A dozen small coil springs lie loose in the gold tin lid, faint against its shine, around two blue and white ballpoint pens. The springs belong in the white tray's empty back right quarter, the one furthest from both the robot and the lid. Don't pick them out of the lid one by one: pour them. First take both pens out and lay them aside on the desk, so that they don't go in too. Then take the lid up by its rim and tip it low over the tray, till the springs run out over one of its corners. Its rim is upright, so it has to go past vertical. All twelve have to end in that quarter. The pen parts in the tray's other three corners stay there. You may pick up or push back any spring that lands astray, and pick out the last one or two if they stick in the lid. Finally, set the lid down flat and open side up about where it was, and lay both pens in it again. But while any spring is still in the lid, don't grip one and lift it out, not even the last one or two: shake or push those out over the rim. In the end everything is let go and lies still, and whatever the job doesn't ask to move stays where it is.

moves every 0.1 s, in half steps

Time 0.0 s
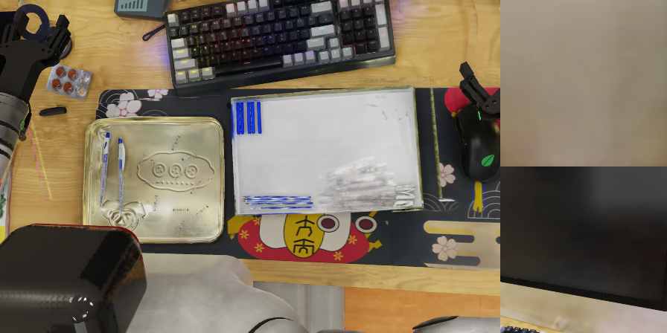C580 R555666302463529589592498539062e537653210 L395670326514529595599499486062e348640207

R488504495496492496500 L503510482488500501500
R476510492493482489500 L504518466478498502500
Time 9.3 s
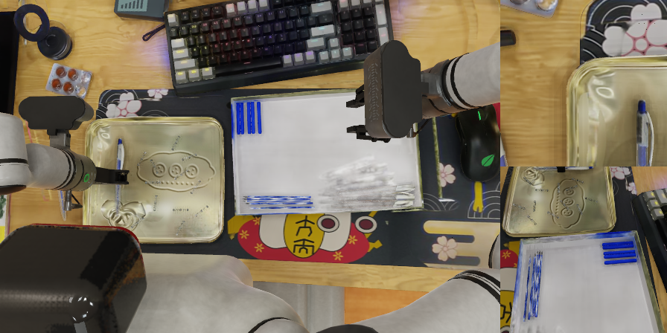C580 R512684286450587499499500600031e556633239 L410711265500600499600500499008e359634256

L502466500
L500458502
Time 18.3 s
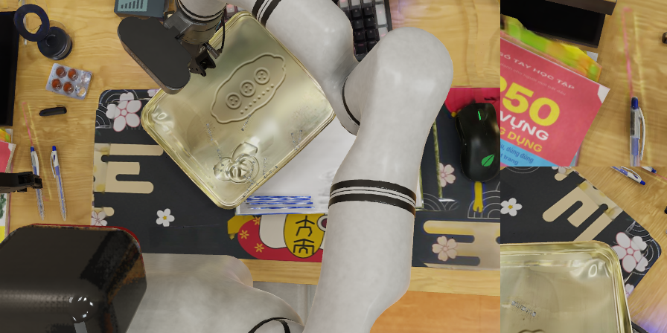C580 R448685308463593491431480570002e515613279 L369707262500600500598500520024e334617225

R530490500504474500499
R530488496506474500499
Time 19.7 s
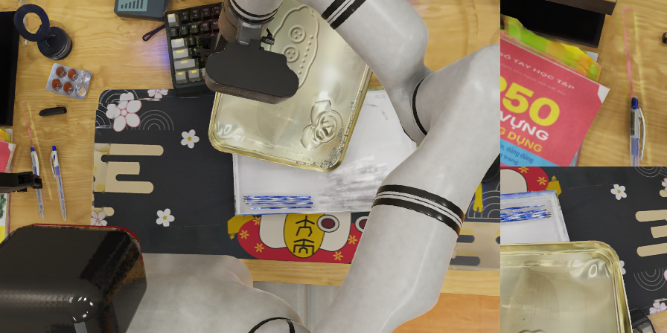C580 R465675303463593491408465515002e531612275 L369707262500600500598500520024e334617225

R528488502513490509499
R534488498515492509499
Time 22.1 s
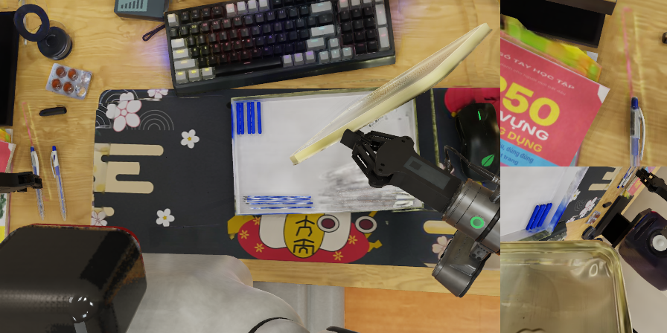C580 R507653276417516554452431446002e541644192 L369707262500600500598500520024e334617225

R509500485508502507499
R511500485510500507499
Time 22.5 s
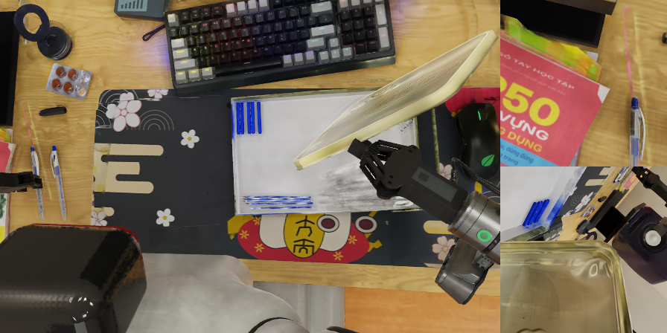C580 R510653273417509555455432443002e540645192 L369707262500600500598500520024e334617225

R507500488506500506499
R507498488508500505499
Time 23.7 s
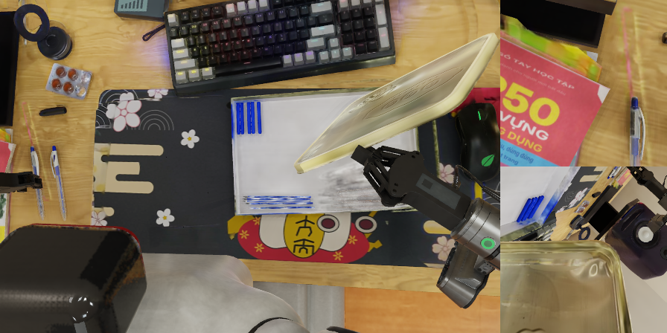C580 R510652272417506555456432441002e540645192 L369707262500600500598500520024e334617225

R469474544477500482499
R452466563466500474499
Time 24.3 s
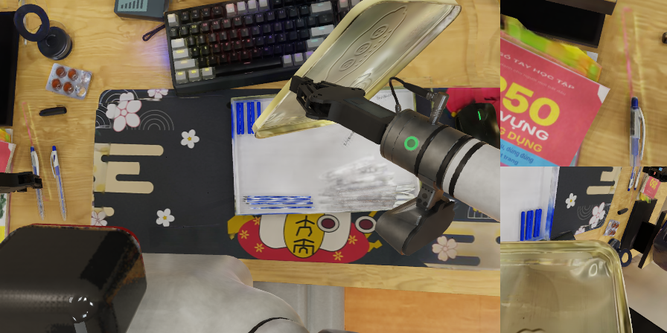C580 R491647293428549549436426479002e559632207 L369707262500600500598500520024e334617225

R427510571464518469499
R429512565466520470499
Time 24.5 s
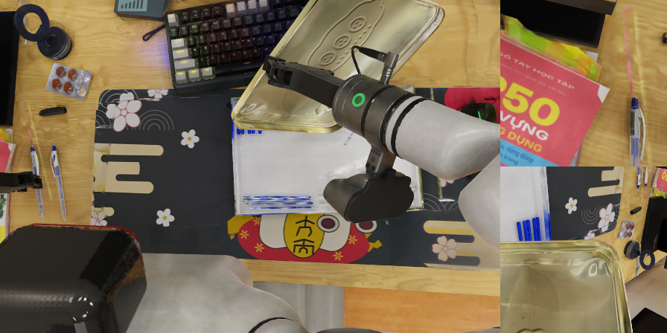C580 R483649299437563545429430497002e564623226 L369707262500600500598500520024e334617225

R428518551466522474499e477412709
R427522539468524476499e433430690
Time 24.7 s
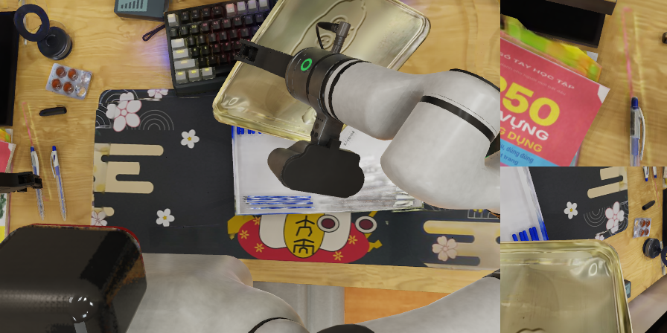C580 R476652303447575541424437516002e561614246 L369707262500600500598500520024e334617225

R424532529467526482499
R418536524467526488499
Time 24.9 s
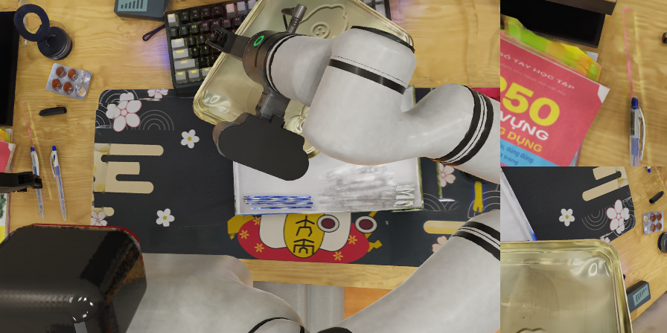C580 R469657306456583535423445533002e551610262 L369707262500600500598500520024e334617225

R413548514462530493499 L498518502500504500500
R403552505462532495499 L494536502500510500500
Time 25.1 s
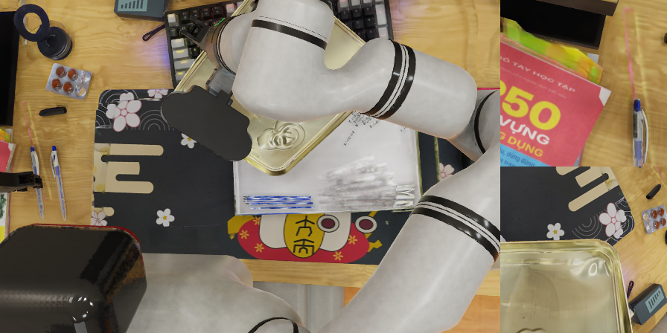C580 R460662308462588528428453550002e539609271 L368709262500600500598500517024e334617224

R402560493464532500499 L498530500
R407562488464534501499 L502516500
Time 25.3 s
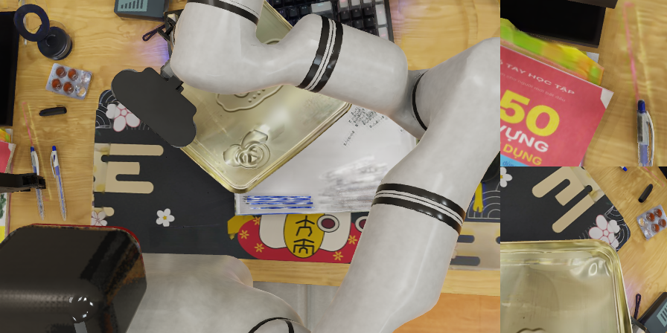C580 R451668307465591520436461566002e527610276 L368712262500600500599500516024e335619224

R419566484464536503499 L502512500500500500476
R425568485463538507499 L502510498500500500476
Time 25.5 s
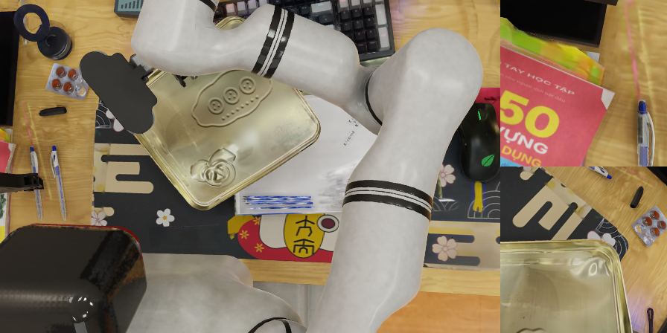C580 R443675306466593513447470579002e519613278 L368713262500600500599500516010e335619224

R433572477465538510499 L504506500500500498488
R438570472467540512499 L504504500500500498494
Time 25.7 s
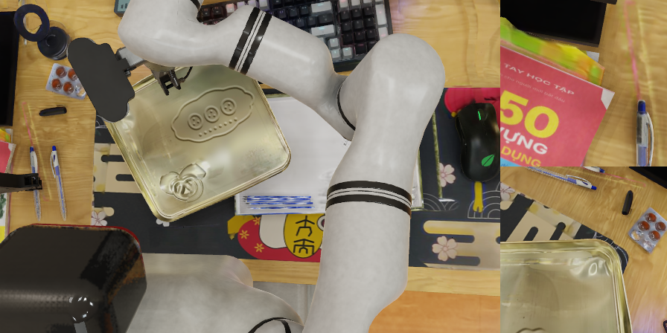C580 R438681304464593508457476587002e514616278 L368713262500600500599500516007e335619224

R442570462469540516499 L504504500500498498494
R447574458471542516499e482574467 L504504500500498500494
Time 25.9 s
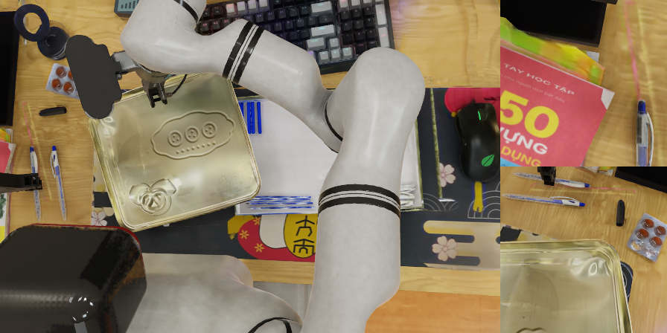C580 R430689300459591502476487596002e511624275 L368713262500600500599500516007e335619224

R457576453473540518499e497580458 L504490500
R461574449475538520499 L502476500
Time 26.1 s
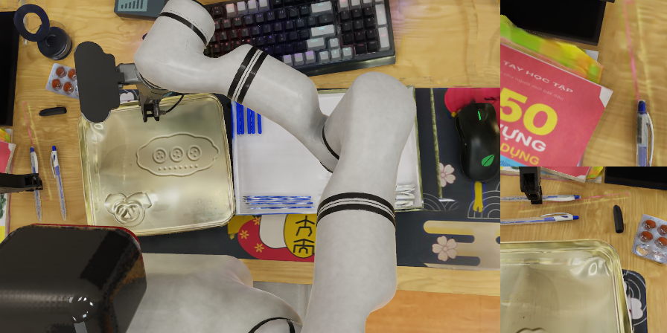C580 R426697295453588500491496600002e511631271 L369712262500600500599500517008e335619224

R482572469485524511499 L500460500
R493568487494510504499 L496452500
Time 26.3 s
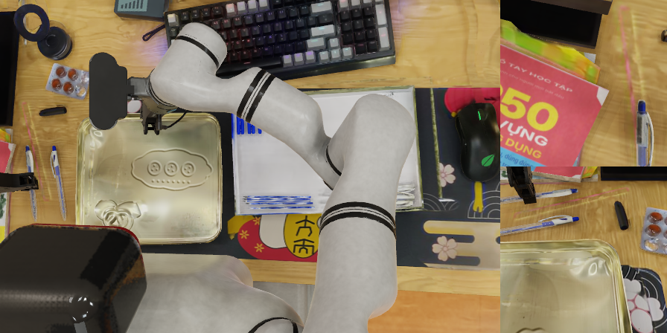C580 R424704292450587499498500600002e511637267 L369707262500600500599500517008e334616224

R498548500 L496470500
R500530498 L496490500
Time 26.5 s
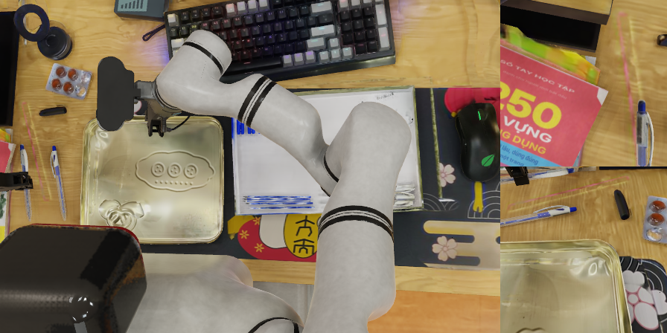C580 R424709292450587499499501600002e511638265 L369705262500600500599500517008e333614225

R498516500e510492507
R502514500e511488511
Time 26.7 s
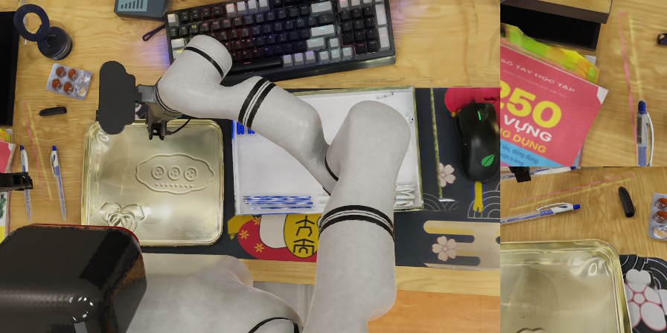C580 R424710291450586498498501600002e511638266 L369705262500600500599500517008e333614225

R503504508
R504502506
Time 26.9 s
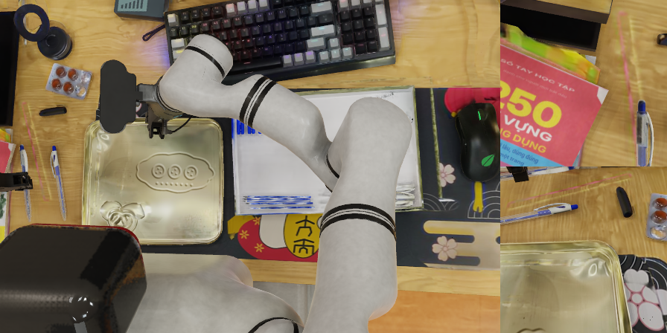C580 R424711292449586499499501600002e511637266 L369705262500600500599500517008e333614225

R504498504502500500529
R504494504502500500529
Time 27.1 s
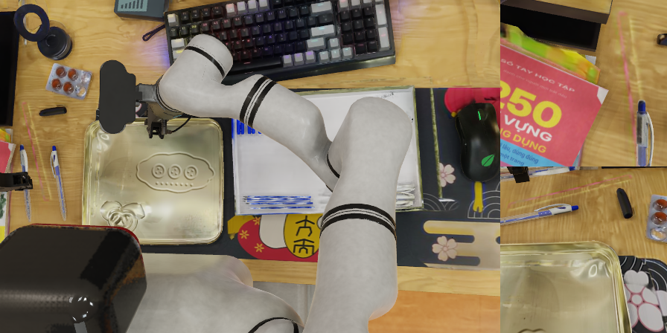C580 R423710292449586499498500600017e512637266 L369705262500600500599500517008e333614225

R504488504500500500521
R504484502500500500505
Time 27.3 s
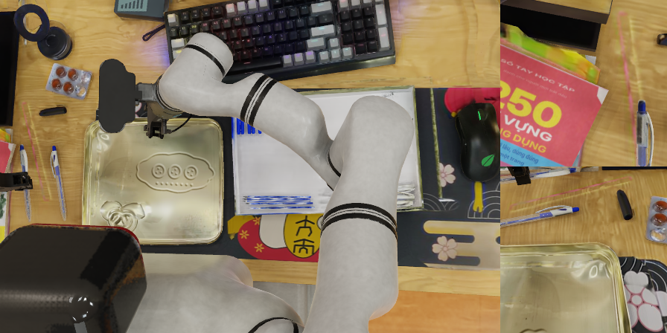C580 R424709292449586498498501600029e512636267 L369705262500600500599500517008e333614225

R504466504e513474519
R504452504e512466523
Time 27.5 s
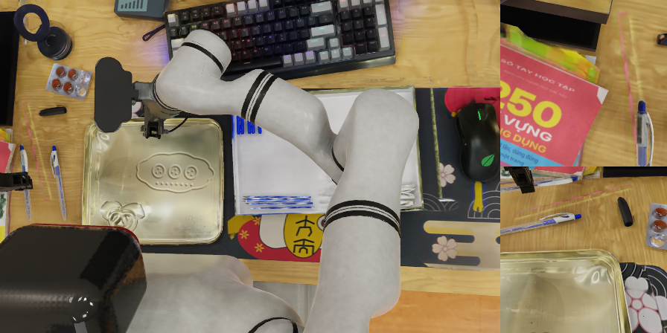C580 R423705291449586498498501600029e513634268 L369705262500600500599500517008e333614225

R505468510
R506492506
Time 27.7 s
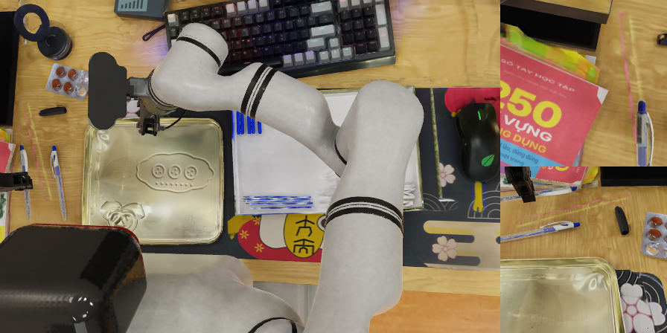C580 R423702292449586499498501600030e514632270 L369705262500600500599500517008e333614225

R506502504
R504502504
R504502504
R504502504
R504500502
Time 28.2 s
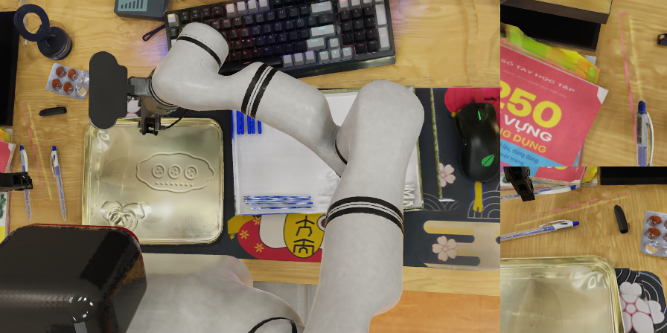C580 R424702292449586499498501600030e514632270 L369705262500600500599500517008e333614225

hold
hold
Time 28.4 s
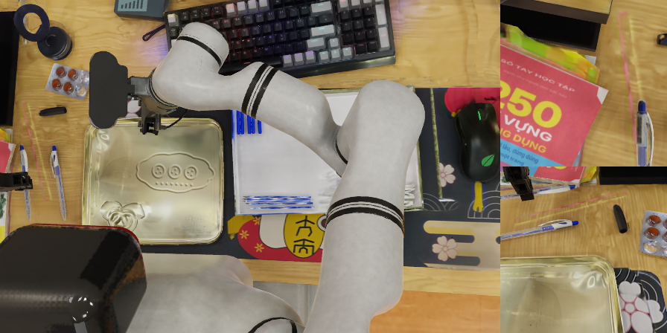C580 R424702292449586499498500600030e514632270 L369705262500600500599500517008e333614225

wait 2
R518490499 L516500501
R536478500 L534500500
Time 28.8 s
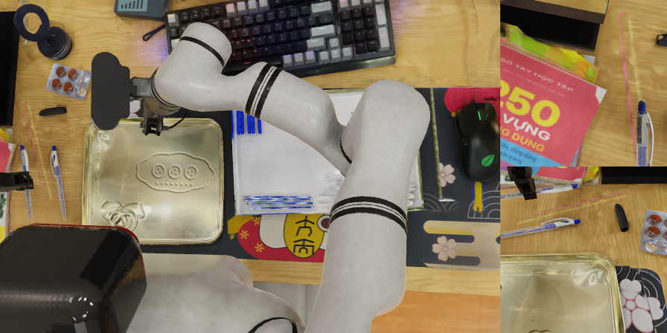C580 R426700292449586499498500600030e516632270 L370704262499600500598501517008e334615227

R580472506500502496500 L574502501
R612468506500502494500 L604502503500500498493
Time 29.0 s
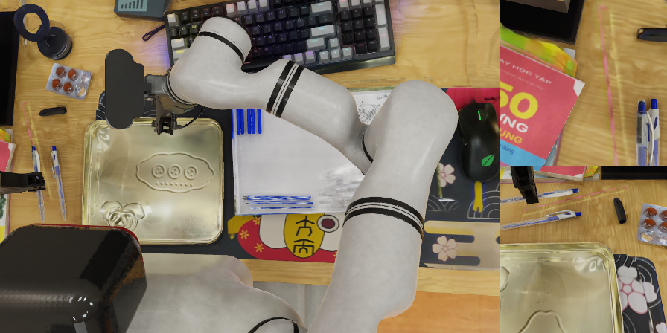C580 R431698291450586499497500600030e521631270 L375705262499600499598502519008e335618230

R634482509501502490506 L624502507
R636494507501500488506 L626502507
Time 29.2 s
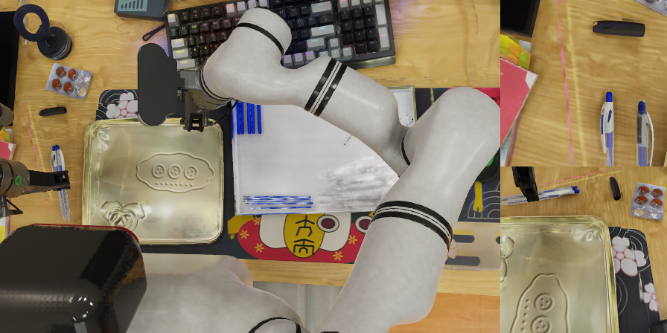C580 R448696292453589499497499600033e532628267 L390705262499600500598501520008e343626242

R638498506499500488508 L628500503500502498493
R636496505499502488506e569488461 L628498501
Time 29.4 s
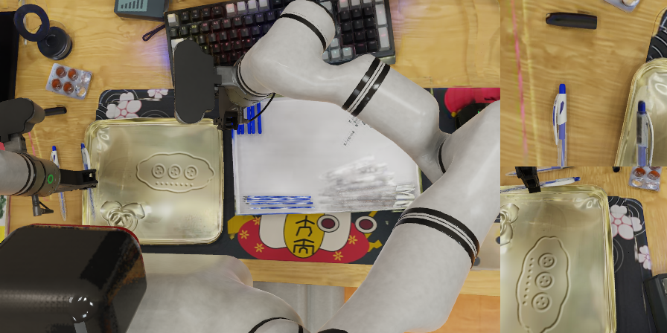C580 R462695293457590499496500600038e540626264 L402705263499600500598501521008e353631251

R636498505499502486508e563488458 L608514500
R632500503499500488505 L590530498
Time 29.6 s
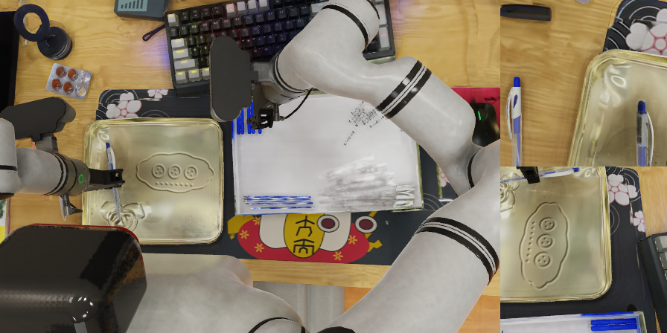C580 R476695293462592499496500600042e546624259 L412707263499600500598501520008e362635257

R634496505501500488507 L550532497
R636498503501502488505 L522526498
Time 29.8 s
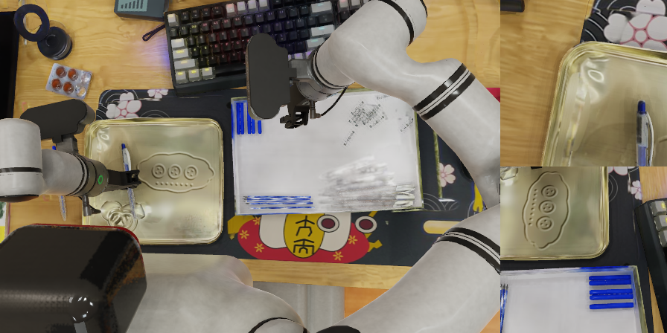C580 R489695294466594499495499600046e552621255 L416710263499600500598501519008e366638258

R634498503499502488507 L504518498
R636498503499502486505 L504512496
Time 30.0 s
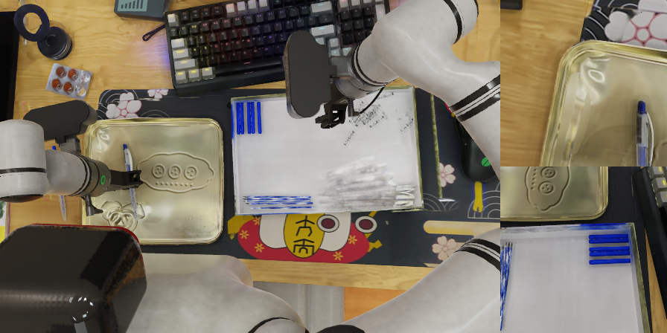C580 R503695294470595499494500600050e557618251 L416711263499600500598501519008e366638257

R634494503501502488507 L504506498
R634496501499502488505e526484466 L502504498
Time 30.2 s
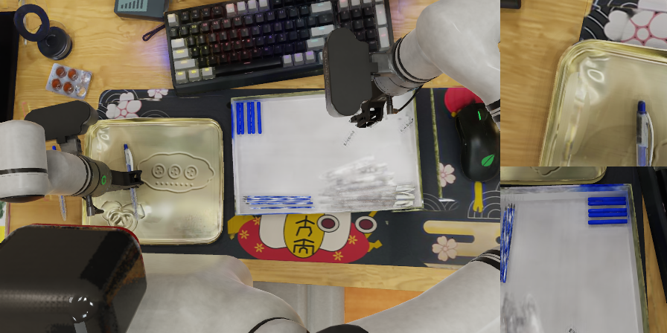C580 R517694294474597499494500600054e560615248 L416711263499600500598501519008e366638257

R628496503499502488507e518488473 L502500498500498498517
R620498500501500488505 L502498498500498498517
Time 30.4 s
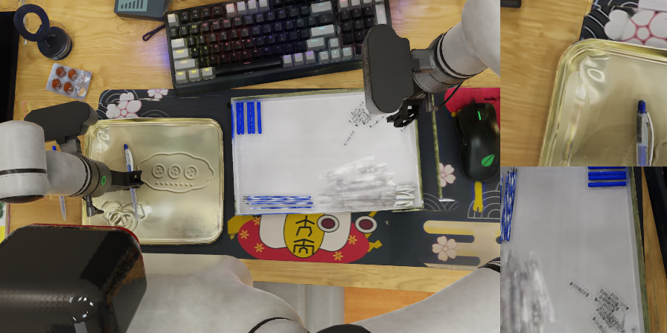C580 R530694295479598499493500600058e562614245 L416711263500600500598500519016e365638257

R588498502501502492500 L502492498500500500514
R558498500500502494500 L500490498
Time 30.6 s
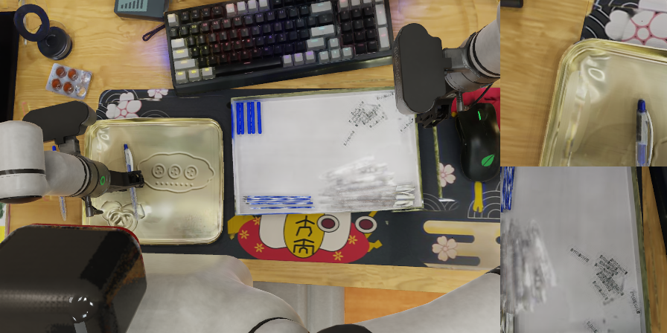C580 R539694295482598499494500600060e563613244 L416710263500600500598500520024e365638257

R522496502 L480472499
R508498501 L458456499
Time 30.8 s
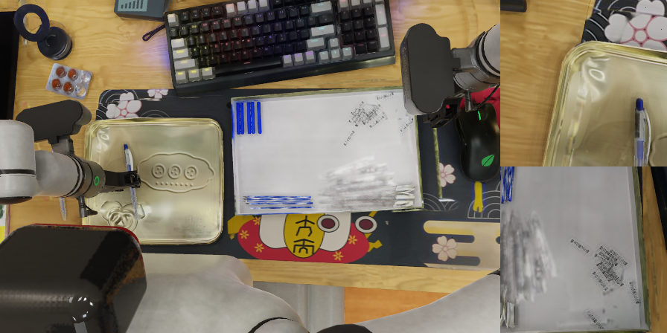C580 R541694295482598499494500600060e564612244 L414707263501600500598499519024e363636257

L406474501
L370498501
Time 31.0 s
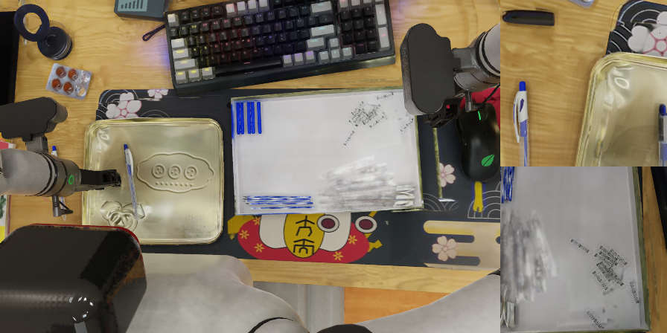C580 R541694295482598499494500600060e564612244 L404704263501600500599499517024e354632252

L354504500500494502500
L360502496500492502500
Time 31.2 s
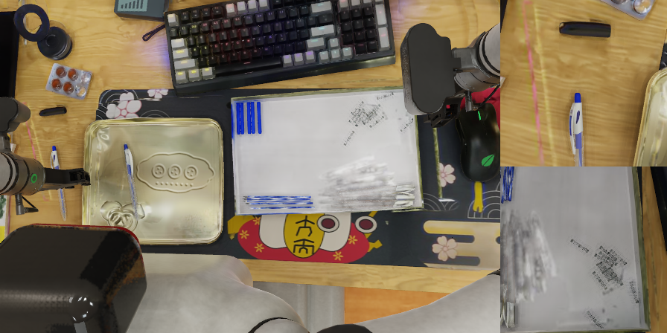C580 R541694295482598499494500600060e564612244 L390705264501600501598499518024e343627242

L404512493498494502500
L448522492
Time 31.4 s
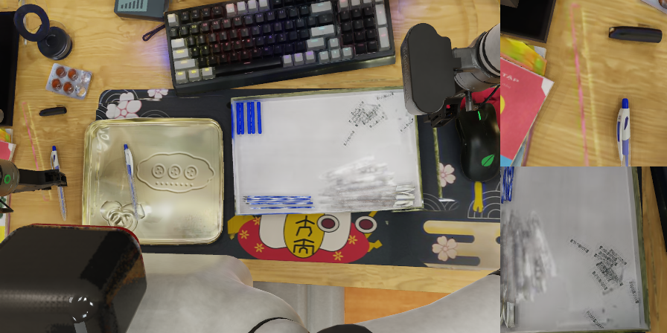C580 R541694295482598499494500600060e564612244 L382706263500600500598500520024e338622235

L486514497
L496506498
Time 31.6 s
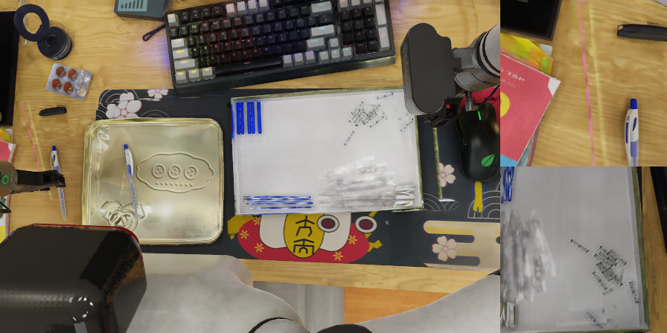C580 R541694295482598499494500600060e564612244 L381707263500600500598500520024e338622233

hold
hold
L498520500
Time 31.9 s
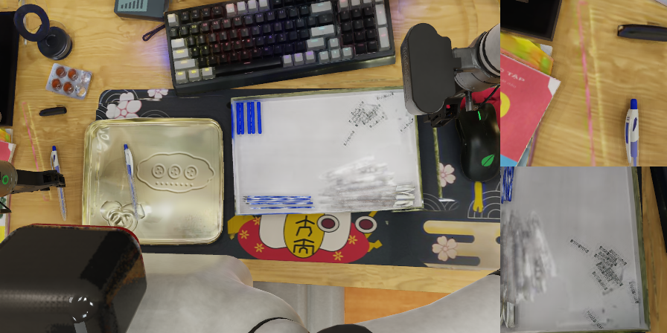C580 R541694295482598499494500600060e564612244 L380708263500600500598500520024e338623233

L498536500500498500500
L500530498
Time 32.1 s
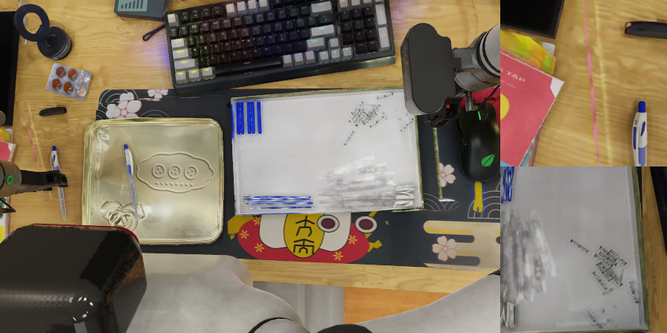C580 R541694295482598499494500600060e564612244 L380711263500600500598500521024e338624232

L504516498
L502510498500500500476
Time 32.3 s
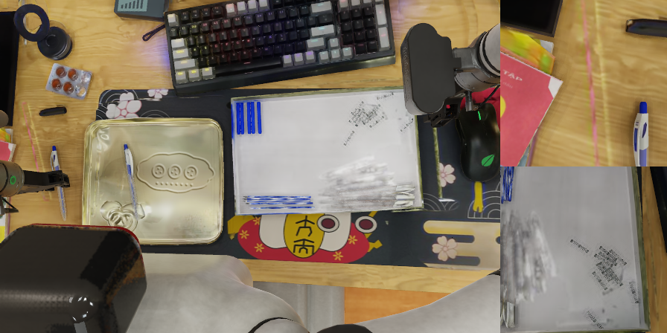C580 R541694295482598499494500600060e564612244 L380712263500600500598500521018e339625232

L502510498500500500476
L504506498500500500488
